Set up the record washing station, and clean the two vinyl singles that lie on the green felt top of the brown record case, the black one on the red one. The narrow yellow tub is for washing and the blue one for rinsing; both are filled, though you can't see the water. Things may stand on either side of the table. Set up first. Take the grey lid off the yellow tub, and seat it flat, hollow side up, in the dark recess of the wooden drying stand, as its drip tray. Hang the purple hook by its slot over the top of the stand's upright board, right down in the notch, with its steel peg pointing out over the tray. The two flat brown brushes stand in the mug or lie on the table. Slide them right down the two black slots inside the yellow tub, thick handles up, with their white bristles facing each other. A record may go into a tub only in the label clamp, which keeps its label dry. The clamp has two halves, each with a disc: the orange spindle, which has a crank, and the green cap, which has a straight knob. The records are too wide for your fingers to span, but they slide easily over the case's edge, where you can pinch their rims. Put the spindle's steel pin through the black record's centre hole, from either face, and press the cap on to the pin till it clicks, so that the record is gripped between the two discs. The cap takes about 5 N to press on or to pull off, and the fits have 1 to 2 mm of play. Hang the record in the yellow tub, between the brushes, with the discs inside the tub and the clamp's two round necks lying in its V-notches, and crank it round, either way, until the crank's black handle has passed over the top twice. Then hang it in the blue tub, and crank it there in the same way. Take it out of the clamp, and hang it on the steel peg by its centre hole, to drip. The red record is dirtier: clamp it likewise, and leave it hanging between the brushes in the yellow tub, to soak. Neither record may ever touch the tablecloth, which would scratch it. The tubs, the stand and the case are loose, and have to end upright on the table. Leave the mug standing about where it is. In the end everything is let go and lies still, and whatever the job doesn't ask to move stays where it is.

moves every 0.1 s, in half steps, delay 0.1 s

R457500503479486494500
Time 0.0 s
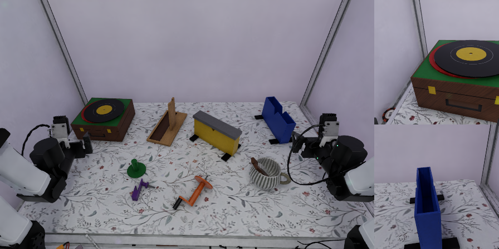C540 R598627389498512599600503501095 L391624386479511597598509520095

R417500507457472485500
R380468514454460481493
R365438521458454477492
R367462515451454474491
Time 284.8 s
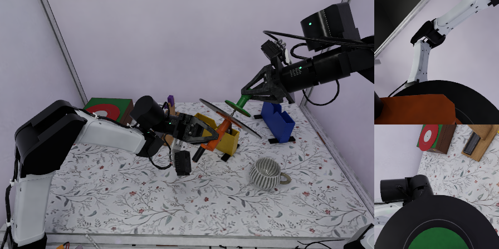C540 R528566357423555532564572529020 L514586341585483450545574550020

hold
hold
hold
hold
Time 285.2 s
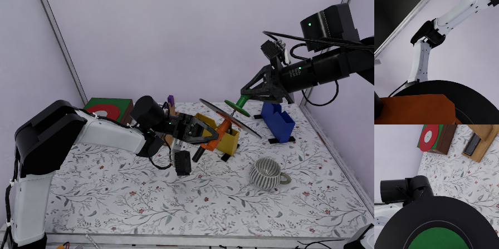C540 R528567357423555532563572529020 L514586341585483450545574550020

hold
hold
hold
hold
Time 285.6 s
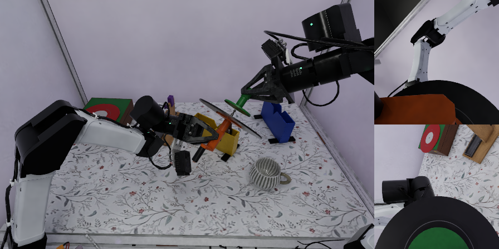C540 R528566357423554533563572530020 L514586341585483450545574550020

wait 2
R498504504
R497504506498498500490
R497504506
R497504506
R492506501
R486508496
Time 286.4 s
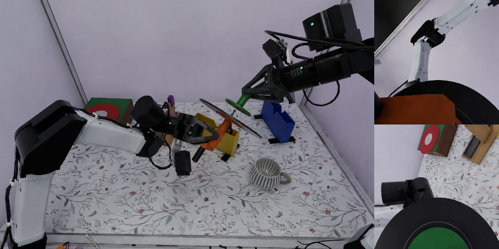C540 R529566358423554534563572529020 L514586341585482450545574550020

R487508494
R487510494
R487512494
R485512492
R483512488
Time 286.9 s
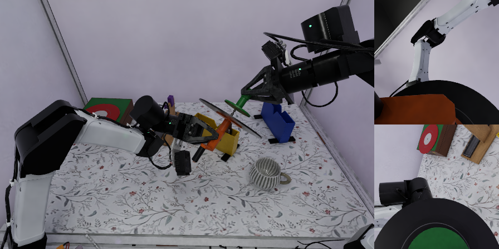C540 R528567358423554533563572529020 L514586340585482450545574550020

R481510486
R486506484
R486508482498494500490
R486508482496492500490
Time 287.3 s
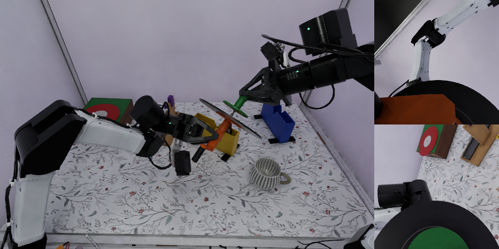C540 R528568358423554535563572529020 L514586340584483449545574550020

R488508483496492500490
R488508483496492498490
R488508483496492498490
R488508483496494500490
R490508485496494500490
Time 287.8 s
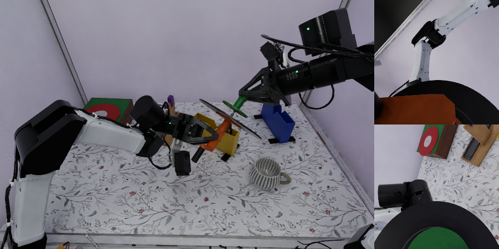C540 R527568358423554535563572529020 L514586340584483449546573550020

R491508487496494500490 L502496504
R495508489496496500490 L502496504
R495508489494496499490 L504496504
R495508491494496499490 L504496504
R495508491496496500490 L501496506
R497508492496496500490 L502496504
R497508492496496500490 L502496504
R497508492496496500490 L502496504
R495508491494496499490 L502496504
R497508492494496499490 L502496504
R497508492494496497490 L502496504
R497508492496496498490 L502496504
R502502496 L502496504
R510498501496498500490 L502496504
R514492504 L502496504
R517486506 L502498504
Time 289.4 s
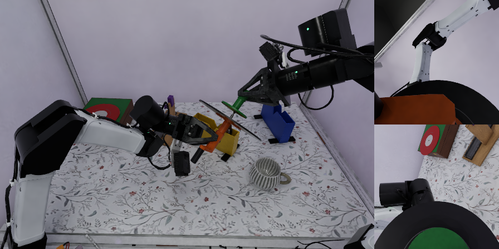C540 R527567357423553535563572530020 L514586340584483448546573550020

R521482508 L502498504
R525480513498500500490 L500502504
R528480517 L498506500
R535472524504506498490 L494512495502506504490
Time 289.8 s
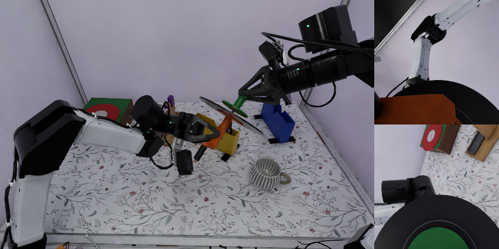C540 R526567357421554531562573529020 L515584341585481452545573551020

R536470522508506499490 L494512495502506504490
R534470520510508499490 L493512495502506504490
R530474516512508499490 L494512495502506504490
R527476513510508499490 L494512495502506504490
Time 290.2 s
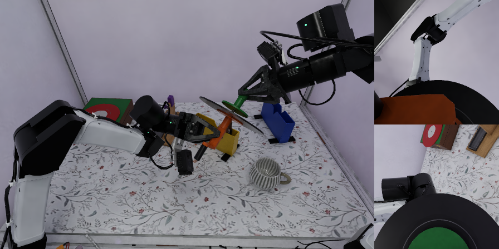C540 R526566357421555528561574529020 L515584341585480452545573551020

R525478511510508499490 L494512495502506504490
R523480513512510499490 L494512495502506504490
R524482515512510499490 L494510497
R523484513512510499490 L496508498
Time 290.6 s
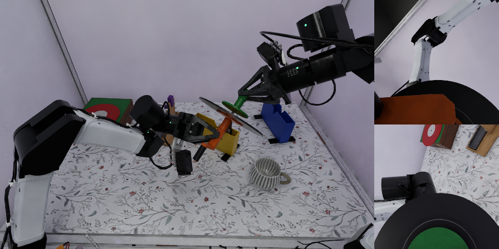C540 R526567356421555527561574529020 L514585340585482450546573551020

R523482513512512499490 L500506498
R524480515512512499490 L502504498
R526480517512512499490 L504504500
R526478519512512499490 L504502500
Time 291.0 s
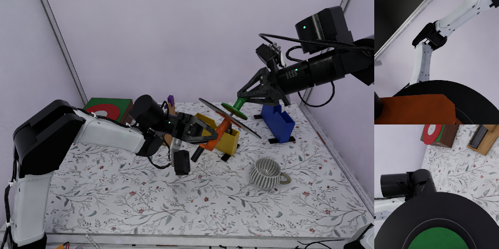C540 R526567356421555527561574529020 L514585340584483449546574550020

R526478519512512499490 L504502500
R526478519512512499490 L504502502
R524478517512512499490 L504502502
R522480517512512499490 L504502500
R521480512510510499490
R517482510510508501490 L500504502
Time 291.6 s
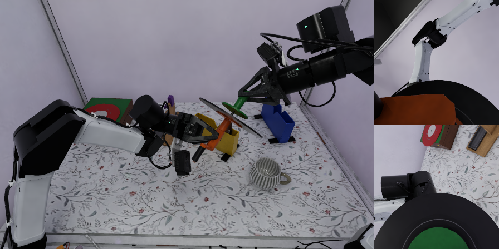C540 R527566356421554529562573530020 L514585340584482449546574550020

R509492509504504500490 L500504502
R495502511 L501504494
R488510515 L503506488
R488510513 L503506488
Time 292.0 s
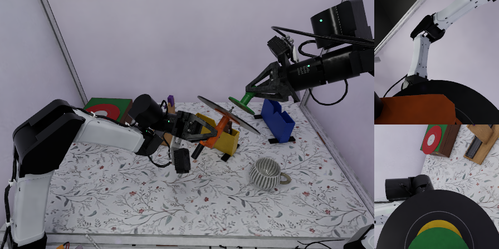C540 R530564356422553534562572530020 L513585342585482451545573551020

R489508511 L503506492
R493500505 L503506492
R496492502 L503506492
R498490500 L503504492
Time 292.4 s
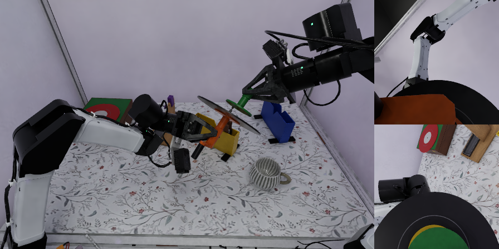C540 R529566357423555533563572529020 L513585342585482451545573551020

R496490500 L501504494
R496494500 L500504496
R498496500 L500504498
R498496498 L500504498
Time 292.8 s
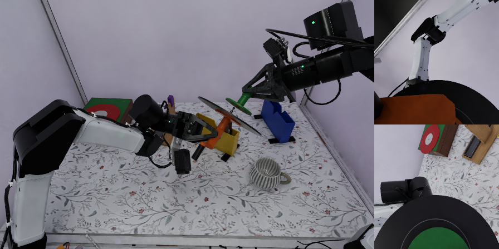C540 R529565358423554533563572530020 L514585341585482451545573551020

L500504500
L500504500
hold
hold
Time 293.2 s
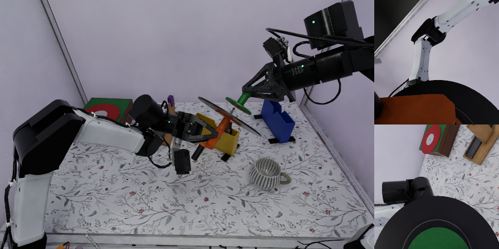C540 R529565358422554533562572530020 L514585341585482450545573551020

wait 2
R498500500
R494502501
R492502503500498498490
R487502505
R491504505
R494508503
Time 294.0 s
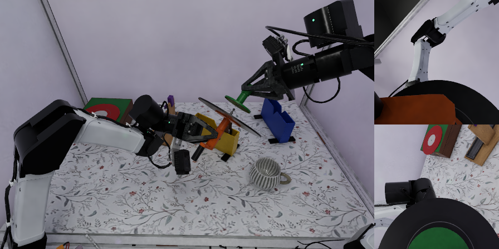C540 R528564358422553533562572531020 L514585341585482450545573551020

R496508500
R496508500
R496508500
R496508500
R498508500
R498506500
R498506498
R498504498
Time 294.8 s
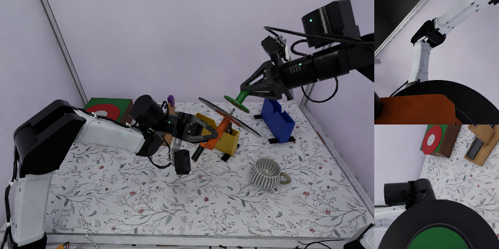C540 R528564359422553533562572530020 L514585341585482450545573551020

hold
hold
R502504500
hold
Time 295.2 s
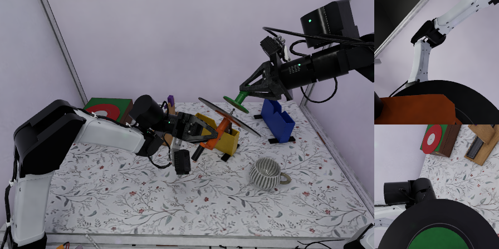C540 R527565358422553533562572531020 L514585341585482450545573551020

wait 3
R500504498
R498508496
R498510496
R496512496498498500490
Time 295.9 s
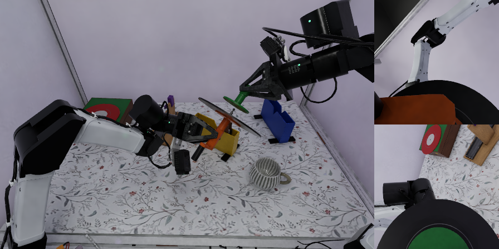C540 R527565358423554533563572530020 L514585341585482450545573551020

R496506496
R496502496
R494502495
R495504493
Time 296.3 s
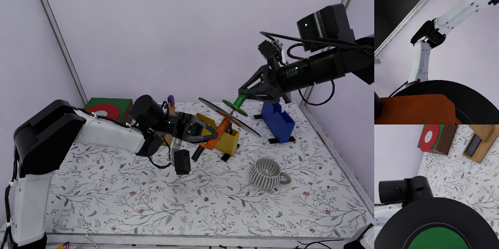C540 R527567358423555532563571530020 L514586341585483450545574550020

R493504491
R493504489 L498496500
R493504491 L500496500
R493504493 L500494500
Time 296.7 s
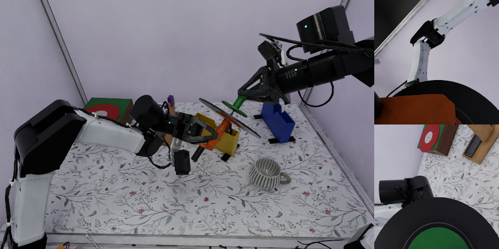C540 R526567358423555533563571531020 L514586341585483450545574550020

R496502496 L500494498
L500496498
R500496500 L500496498
R500494500 L500496498
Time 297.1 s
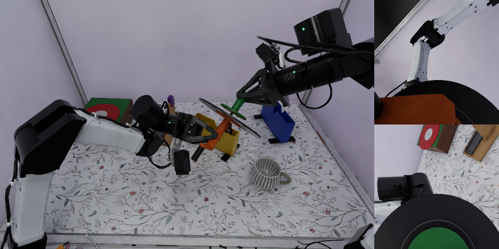C540 R526568357423555531563571531020 L514586341585483450545574550020

R500494500 L500496498
R500494498 L498496498
R500494498 L498496498
R502494498 L498496498
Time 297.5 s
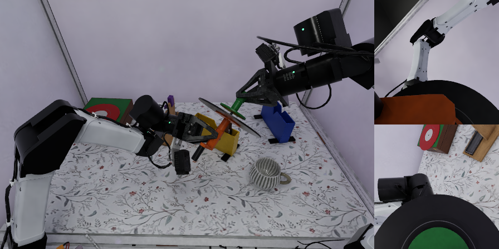C540 R526568357423555532563572530020 L514586341585483450545574550020

R502496498
hold
hold
hold
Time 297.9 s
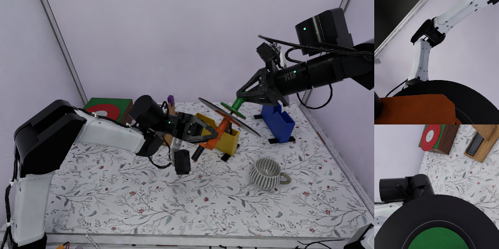C540 R526568357422554532563572531020 L514586341585482450545573551020

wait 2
R495508493 L500498504500498500490
R489518487496498498490 L499496510498496498490
R487534472489494495490 L500480520499490492490
R486548460479490490490 L499464530497482488490
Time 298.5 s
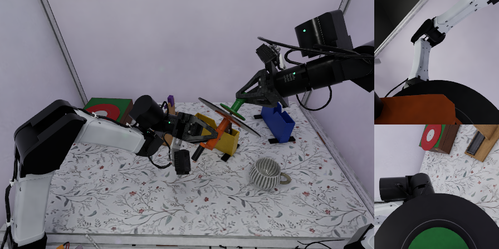C540 R525569356422554531562572531020 L514586341585482450545573551020

R489560452473488487490 L499450540498476484490
R487578440466484484490 L500436550497470477490
R486590430460480479490 L500424554497468475490
R487598424454478479490 L497412560497464470490
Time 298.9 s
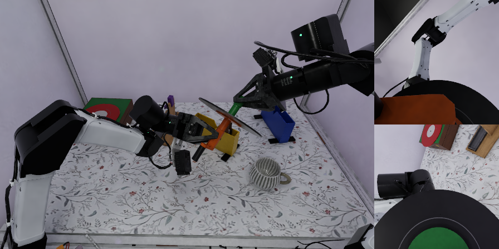C540 R524570354421554530562572531020 L514585341585482450545573550020

R487598424452478476490 L497412560499464470490
R488596426454478479490 L497414560499464470490
R486594430456478479490 L497414558499466472490
R486592432456480479490 L498416556499468472490
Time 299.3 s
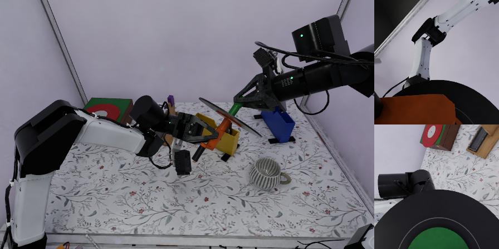C540 R524570354421554530561572532020 L514585341585482450545573550020

R490574449466484482490 L499432542501474478490
R492558463472490485490 L498446532500480482490
R494556465474490485490 L499448530500480482490
R497546472477492487490 L499460526500484486490
R498536480481494490490 L500468520499488490490
R500532484483496490490 L500472518499488490490
R499524488487498492490 L500478514501492492490
R501520494491498493490 L499482512501494494490
R502514498493500493490 L499488512500494496490
R502510500494502495490 L499490510500496496490
R502510500494502495490 L497492510
R504506504496502496490 L497496508500498498490
R503500508498504496490 L497500506
R505496513500504498490 L498502504500500500490
R505496513 L498502504
R505496511 L498502504
R503498510 L498502504
R503498508 L498502504
R503496510 L498502504
R503498508 L498502504
R501498508 L498504502
R501498506 L500504500
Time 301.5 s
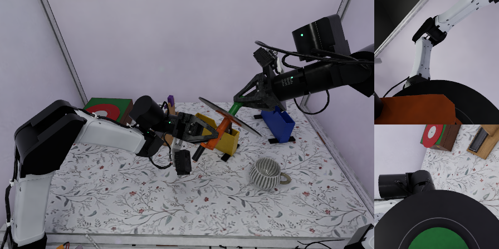C540 R524570355421554531561572532020 L514585341585481450546573551020

R501500506 L500504500
R502500504 L500506500
R502502504 L500506500
R502502504 L500506498
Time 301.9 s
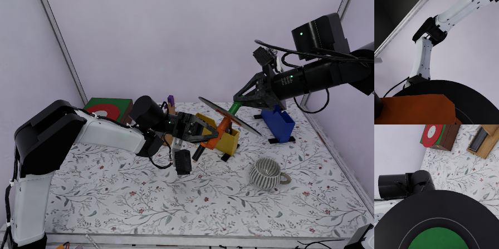C540 R524569355422554530562572531020 L514585341585481450546573551020

R502502504 L500506498
R502502504 L500506498
R502502504 L500506498
L500506498
L500506500
L500506500
L500504498
L500504498
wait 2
R498500500500500500537
R494502495500500500537
R495506491498498498533
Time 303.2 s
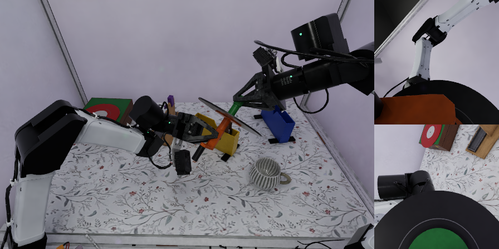C540 R524570355422555531563572531037 L514586341584482449546573550020

R494510481496492498500 L502496504
R519494472494492499500 L501492506
R544476467494492499500 L503492506
R565456461496492500500 L505494509496494502490
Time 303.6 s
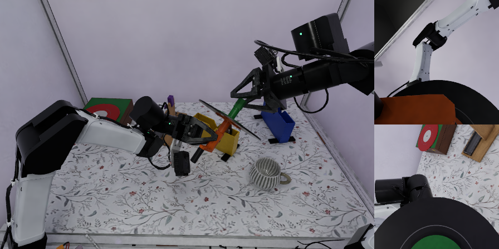C540 R525570357424556534565571529055 L514586340584483448546573550020

R574436454502490502500 L507496511492494503490
R559442444506484499500 L501498530481486512490
R543460442509478495500 L493498547470480517490
R521482442518472484500 L487498557459474524490
